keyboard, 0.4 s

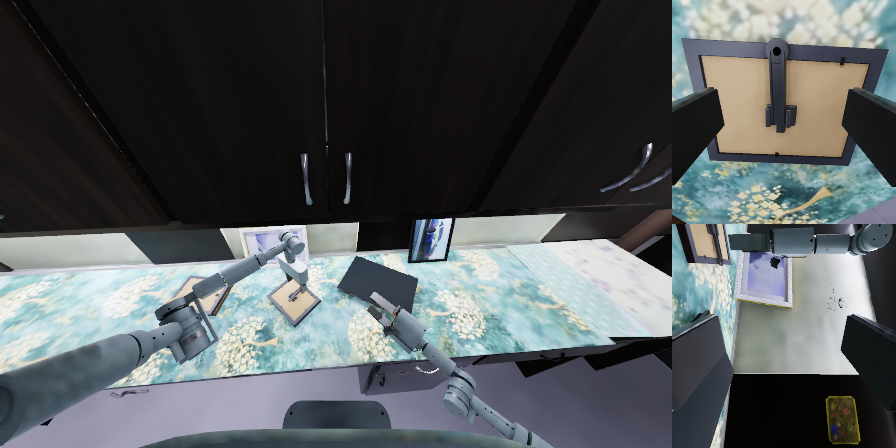R 134 658 341, -70 0 71, 0 -100 0, 88. L -183 770 493, 0 100 0, 78 0 -63, 88. Base. Camera 857, 0 64 77, 100 0 0

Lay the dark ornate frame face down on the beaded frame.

L> a5 f15 w6 x20
